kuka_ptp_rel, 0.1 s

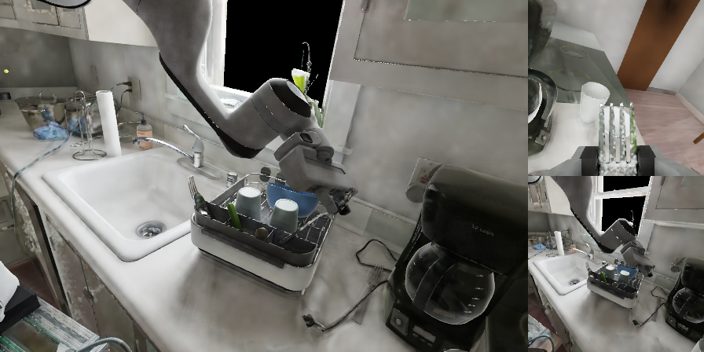R joints -34 28 -17 -103 -64 118 143, 322 -590 258, -58 -64 -49, -81 47 35, 26. Camera -109 -597 496, 85 31 -43, 39 -91 12

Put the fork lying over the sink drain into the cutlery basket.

PTP_REL {A1 0.20, A2 1.15, A3 -0.05, A4 -0.35, A5 -0.30, A6 0.59, A7 1.48}
GRIP(23.5)
